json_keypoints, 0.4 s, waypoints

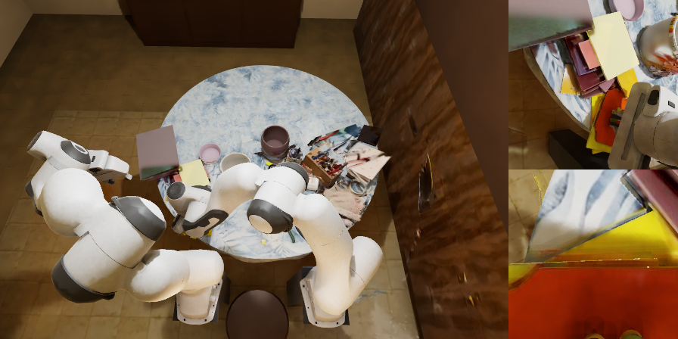R 271 312 31, 0 0 -100, 91 -42 0, 10. L 313 525 307, 0 -47 -88, -2 -88 47, 78. Camera -106 29 1221, 46 1 -89, 2 -100 0
{"right": {"points": [270.6, 311.3, 151.1, 257.1, 318.1, 31.1, 284.6, 305.2, 31.1]}, "left": {"points": [313.0, 582.0, 412.5, 311.9, 482.2, 329.9, 313.7, 568.5, 283.6]}}

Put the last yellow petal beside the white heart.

{"right": {"points": [271.4, 312.0, 150.2, 250.0, 321.1, 30.3, 291.3, 302.1, 30.1]}}
